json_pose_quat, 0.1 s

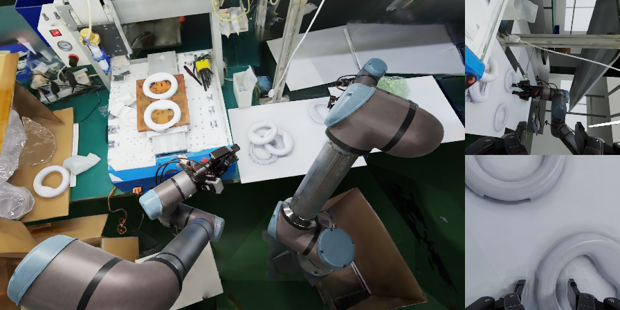R 436 -767 16, 7 8 -99, 76 64 11, 52. L 396 -193 279, 11 -99 -12, 5 -11 99, 60. Camera 93 -1 1033, 36 -22 -91, -51 -86 0
{"right": {"position": [0.436, -0.767, 0.016], "rotation": [0.016, 0.421, 0.905, 0.054], "gripper": 0.052}, "left": {"position": [0.396, -0.193, 0.279], "rotation": [0.664, 0.746, 0.054, 0.024], "gripper": 0.060}}

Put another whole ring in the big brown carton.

{"right": {"position": [0.436, -0.767, 0.035], "rotation": [0.017, 0.421, 0.905, 0.053]}, "left": {"rotation": [0.664, 0.746, 0.053, 0.024]}}
